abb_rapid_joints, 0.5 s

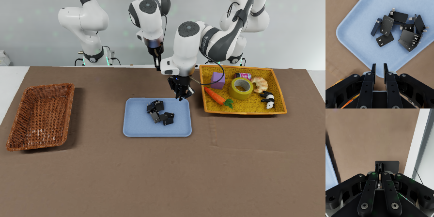R joints -6 -33 60 -144 43 122 115, 217 -31 97, -6 13 -99, -100 -3 6, 6. L joints -8 4 -40 -119 5 124 0, 433 59 120, 1 0 -100, -70 -72 -1, 18. Camera 1033 -45 868, -58 3 -81, 2 100 2
T_ROB_R: MoveAbsJ [-6.4,-32.6,60.4,-143.9,43.5,122.0,114.7], vmax, fine, tool0;
T_ROB_R: g_MoveTo 5.6;
T_ROB_L: MoveAbsJ [-7.6,4.3,-39.8,-119.1,4.5,124.5,0.1], vmax, fine, tool0;
T_ROB_L: g_MoveTo 17.8;

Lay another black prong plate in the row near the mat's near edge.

T_ROB_R: MoveAbsJ [-22.0,-33.4,83.4,-132.0,36.9,124.4,130.8], vmax, fine, tool0;
T_ROB_R: g_MoveTo 0.0;
T_ROB_L: MoveAbsJ [-15.8,17.6,-35.5,-109.1,16.4,122.0,-32.9], vmax, fine, tool0;
T_ROB_L: g_MoveTo 17.2;
